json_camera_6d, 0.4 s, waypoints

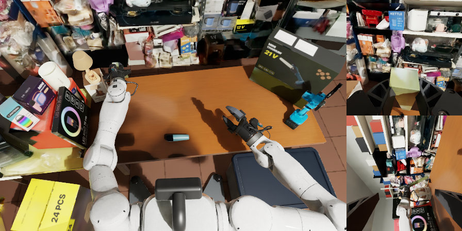R 239 -8 983, -62 -69 38, 2 47 88, 89. L -315 -282 1191, -22 -72 66, 97 -25 4, 28. Camera 1153, -2 -47 -88
{"right": {"position": [0.239, -0.008, 0.983], "rotation": [0.786, -0.554, 0.275, 0.023, 0.470, 0.882], "gripper": 0.089}, "left": {"position": [-0.315, -0.282, 1.191], "rotation": [-0.137, -0.648, -0.749, 0.966, -0.254, 0.043], "gripper": 0.028}}

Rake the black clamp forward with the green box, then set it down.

{"right": {"position": [0.239, -0.007, 0.983], "rotation": [0.784, -0.556, 0.275, 0.017, 0.463, 0.886], "gripper": 0.089}, "left": {"position": [-0.320, -0.262, 1.186], "rotation": [-0.163, -0.642, -0.749, 0.957, -0.288, 0.039], "gripper": 0.000}}
